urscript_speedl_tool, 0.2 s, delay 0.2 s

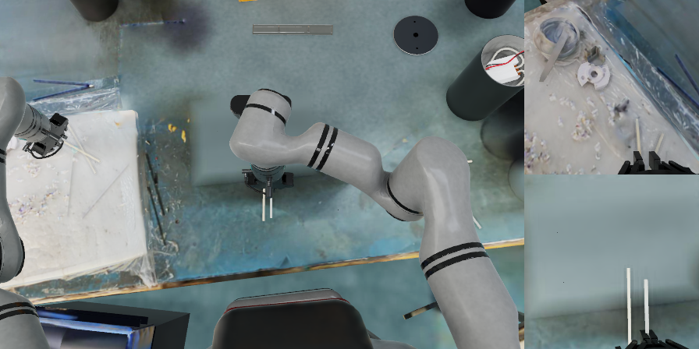R -27 810 173, 0 100 -5, 100 0 -1, 3. L -474 798 280, -21 96 16, 49 -4 87, 15. Camera 840, -5 97 24, 100 6 0

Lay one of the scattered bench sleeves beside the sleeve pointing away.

speedl(in_tool([-0.003, -0.021, 0.065, 0.00, 0.00, 0.00]), a=5) # right
rq_move(255) # right
speedl(in_tool([-0.004, -0.007, 0.080, 0.00, 0.00, 0.00]), a=5) # left
rq_move(196) # left
